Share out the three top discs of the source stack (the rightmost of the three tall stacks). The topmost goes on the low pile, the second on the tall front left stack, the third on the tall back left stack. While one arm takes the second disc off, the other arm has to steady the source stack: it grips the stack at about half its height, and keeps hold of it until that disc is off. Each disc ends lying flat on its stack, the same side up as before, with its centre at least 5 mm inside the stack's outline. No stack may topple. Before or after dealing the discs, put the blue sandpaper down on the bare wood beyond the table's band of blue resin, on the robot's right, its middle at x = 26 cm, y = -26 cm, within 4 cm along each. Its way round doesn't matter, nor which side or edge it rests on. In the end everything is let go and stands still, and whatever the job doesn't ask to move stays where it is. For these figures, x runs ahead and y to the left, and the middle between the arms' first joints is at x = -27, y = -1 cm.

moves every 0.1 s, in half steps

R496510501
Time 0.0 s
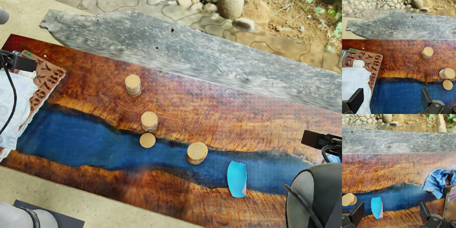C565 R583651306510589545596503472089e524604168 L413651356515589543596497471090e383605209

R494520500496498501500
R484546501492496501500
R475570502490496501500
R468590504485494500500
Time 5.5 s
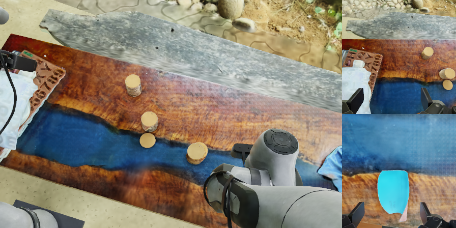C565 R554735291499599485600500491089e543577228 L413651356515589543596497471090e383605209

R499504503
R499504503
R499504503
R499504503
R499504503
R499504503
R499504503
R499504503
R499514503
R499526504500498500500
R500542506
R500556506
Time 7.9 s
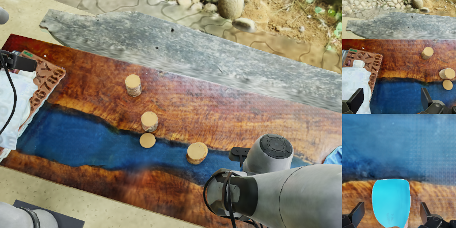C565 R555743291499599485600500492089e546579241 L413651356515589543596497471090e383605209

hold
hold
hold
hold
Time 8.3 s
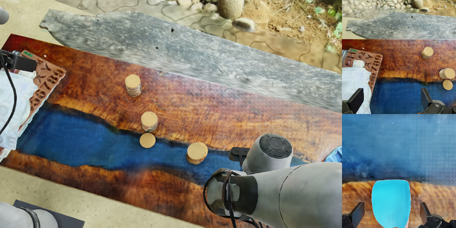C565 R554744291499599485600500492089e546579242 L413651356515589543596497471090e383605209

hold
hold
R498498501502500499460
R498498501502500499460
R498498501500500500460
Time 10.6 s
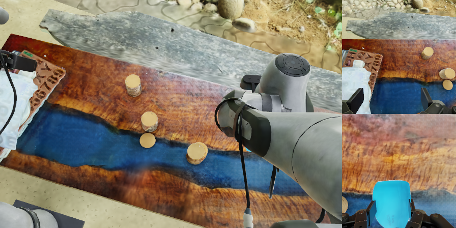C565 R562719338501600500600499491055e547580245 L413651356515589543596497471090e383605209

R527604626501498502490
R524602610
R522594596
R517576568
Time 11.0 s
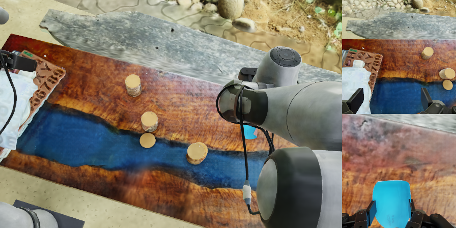C565 R564735355500600500600500492055e553589267 L413651356515589543596497471090e383605209

R515560548
R511540528
R509526516
R507512510
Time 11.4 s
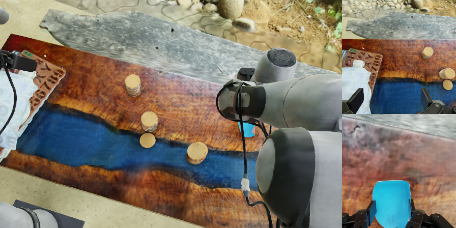C565 R565741358499600500600501492055e555594274 L413651356515589543596497471090e383605209

R507504508
R507502508
R507502508
R506502506
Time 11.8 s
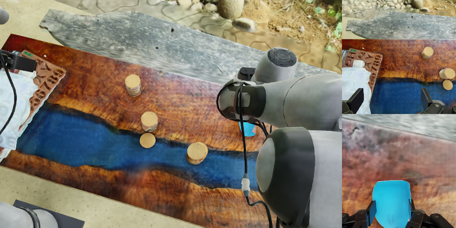C565 R566741359499600500600501492055e555594274 L413651356515589543596497471090e383605209

R503504503
R501504502
R498504501
hold
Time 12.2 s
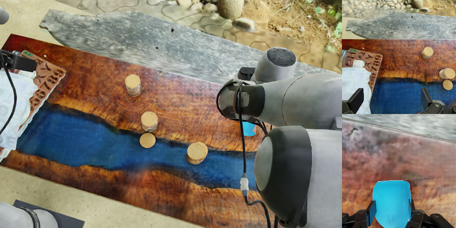C565 R566742359500600500600500492055e554595275 L413651356515589543596497471090e383605209

hold
hold
hold
R500500500500500500527
R500500500500500500527
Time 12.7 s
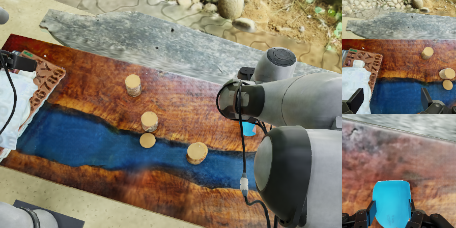C565 R566742359500600500600500492059e554595275 L413651356515589543596497471090e383605209

R500500500500500500527
R500500500500500500518
R500490500500500500505 L511508496497496499500
R500482500 L523514495497490499500
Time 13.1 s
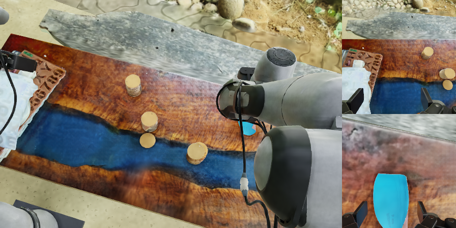C565 R566742360500600500600500492081e554594274 L414652356515589543596497472090e384605209

R499452498 L558534484492478496500
R498424494501500502500 L591552477488466495500
R495394477508494506500 L626572468484454495500
R490372461513488508500 L647586466481446493500
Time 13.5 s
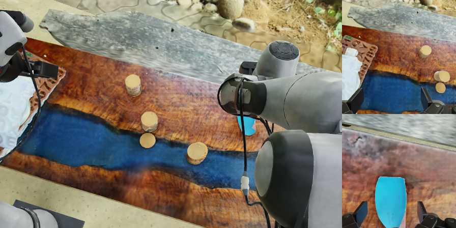C565 R567735362501600502600500493081e554592271 L426659352509591540599494489090e388603209

R481372433524476517506 L657594465481442492500
R472384404531466526506 L661596464480442490500
R471414390540460527507 L661596465478442490500
R477440390541460525500 L663594465477440488500
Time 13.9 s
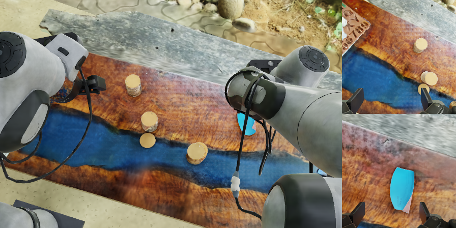C565 R564721357488598514599511507087e552584257 L445672346502594534598492517090e394598214

R485464408535470516500 L623562478482458491500
R486480416535470516500 L626562479480458490500
R484486430535470516500 L632564479479452488500
R486488444531474513500 L601548487484462488500
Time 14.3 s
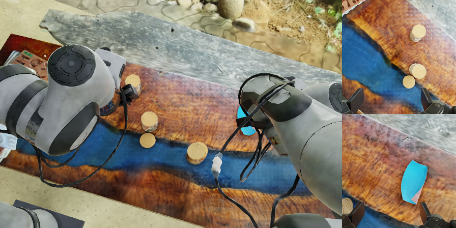C565 R561718346473592529594519528089e549580246 L465684340497597526590491543090e403589226

R491488438535472516500 L616560482482458491500
R484484431540466521500 L631568477480452490500
R480480424546462527500 L652580470477444488500
R481476422551460528500 L671590464475440487500
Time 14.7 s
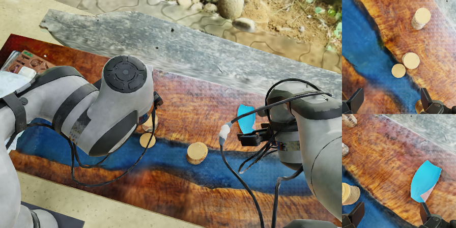C565 R559720338457583537585522548089e550579243 L481695336495598519577492564090e413584239

R480472424553460529500 L677594463472440484500
R479472427555462529500 L664592469472444486500
R482472451542476520500 L629562482477458486500
R482476455542476520500 L611546486476468485500
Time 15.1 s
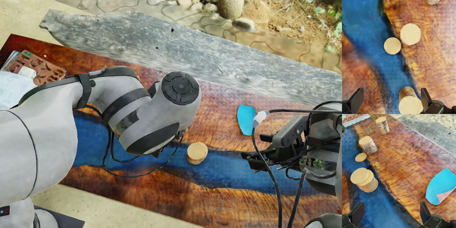C565 R558718328440568542571522566089e553579241 L499708330493599511559495581090e422580261

R482482476531486513500 L589534490480476483500
R477488467535478518500 L598556484481474485500
R480494456541472523500 L595578474481478487500
R480496443548466527500 L586598468483484493500
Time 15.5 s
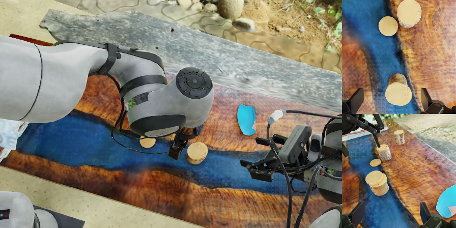C565 R554716324430556543561517577089e556580242 L511713330499600505548496588090e417583292

R489500438548464527500 L566594471489492497500
R493502446546466527500 L550576484494496500500
R497502463538472521500 L533544498
R497500478530478516500 L521520508e527512506
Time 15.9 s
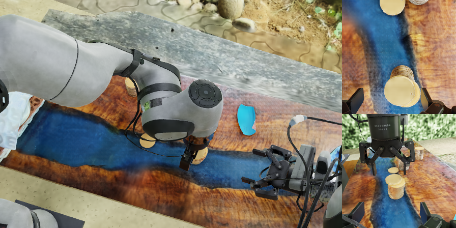C565 R552716313415536539544506590089e567584250 L518728325499600497545503589090e423592309

R499498490522486510500 L514504512506498498500e518500490
R497492499516492505500 L510496512508500499500
R497486503513498502500 L506492506506500500500
R499484503511500501500 L506490506
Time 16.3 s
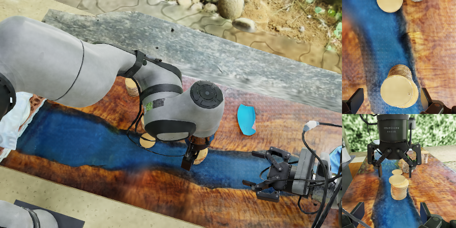C565 R552718312413532537540504592089e572587253 L519729326500600497545503590090e425593309

R498486501511500501500 L504490507
R496486501510498499500 L502492508
R496488501508500499500 L499492504
R498488501 L497494503
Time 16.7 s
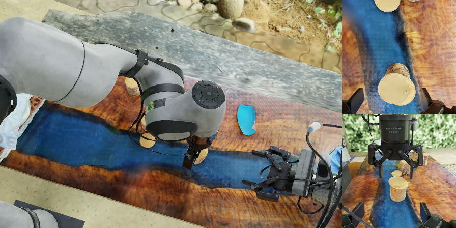C565 R552717313412531537539501592089e573587252 L520728326500600499545501590090e425593308

R499490498 L496496501
R499492498 L494500500
R497494499 L493504498
R497496499 L492506496
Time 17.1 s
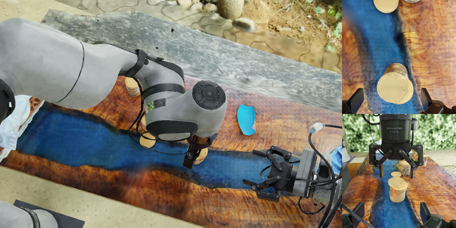C565 R552716313412530538540500592089e573587252 L521727327500600500544500590090e425592307

R497496499 L494506495
R497498497 L497504497
R497498497
R497500497
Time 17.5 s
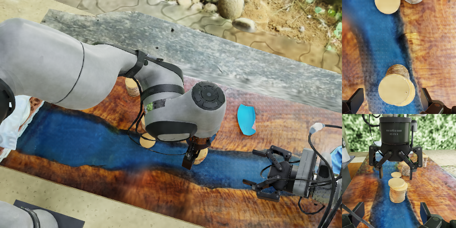C565 R552715312413530538539500592089e572587251 L520728327500600500544500590090e425592307

hold
hold
hold
R503502503
R503502503
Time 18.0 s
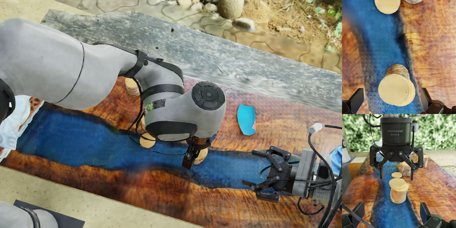C565 R552715312413530538539500592089e572586251 L520728327500600500544500590090e425592307

R503502503 L502502499500500500474
R503502503 L503506501500500500474
R503502503 L504506501500500500475
R503502503 L504508501500500500491
